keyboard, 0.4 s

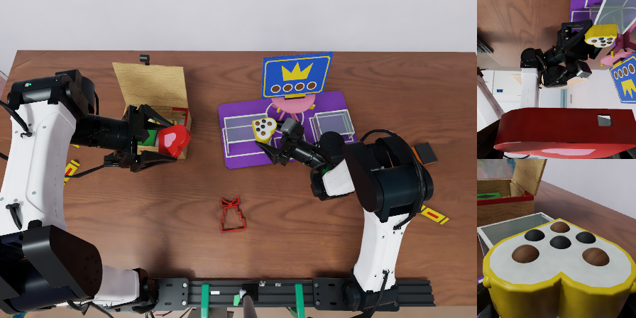R 84 711 342, -84 11 54, 54 -4 84, 72. L -135 527 230, 83 55 8, -9 0 100, 68. Camera 793, 1 94 35, 100 -1 0

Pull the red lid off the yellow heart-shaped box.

R> x41 L> x41
